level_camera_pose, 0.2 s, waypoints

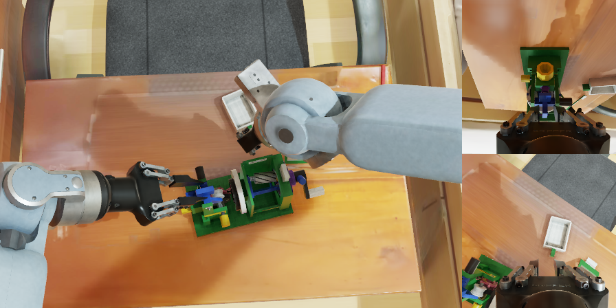R 34 1010 365, -17 95 27, 77 -4 63, 24. L -50 985 258, 77 60 19, -24 0 97, 24. Camera 1099, 0 95 31, 100 0 0
R508752341483595527577496563024 L488746315577560519476500597024

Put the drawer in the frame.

R509755344485595526584498555025
